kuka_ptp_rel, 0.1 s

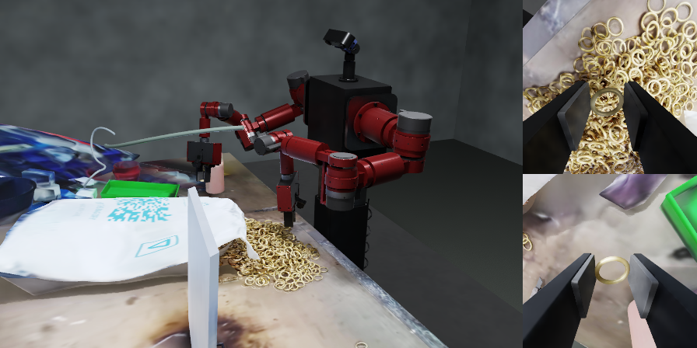R joints 161 -88 38 65 58 -99 -161, 497 -236 116, 12 21 -97, 53 -84 -12, 31. L joints -3 71 3 -87 85 -92 -35, 328 254 121, -5 5 -100, 54 84 1, 30. Camera 942 1678 847, -32 -88 -34, -94 34 0

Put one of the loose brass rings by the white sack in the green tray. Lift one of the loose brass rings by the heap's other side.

R: PTP_REL {A1 -0.09, A2 1.05, A3 -0.32, A4 -1.12, A5 -2.09, A6 2.39, A7 0.46}
R: GRIP(20.4)
L: PTP_REL {A1 -0.40, A2 4.56, A3 0.55, A4 4.34, A5 -0.80, A6 0.30, A7 3.79}
L: GRIP(24.3)
